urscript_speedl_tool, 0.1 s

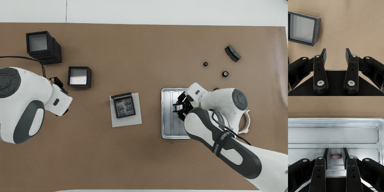R 175 870 75, -40 92 0, 1 1 100, 28. L -291 736 100, -1 100 3, 23 3 -97, 44. Camera 886, 3 99 15, 100 -3 0

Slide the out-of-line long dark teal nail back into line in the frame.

speedl(in_tool([0.008, -0.002, -0.018, 0.00, 0.00, 0.00]), a=5) # right
rq_move(150) # right
speedl(in_tool([0.000, 0.000, 0.000, 0.00, 0.00, 0.00]), a=5) # left
rq_move(127) # left
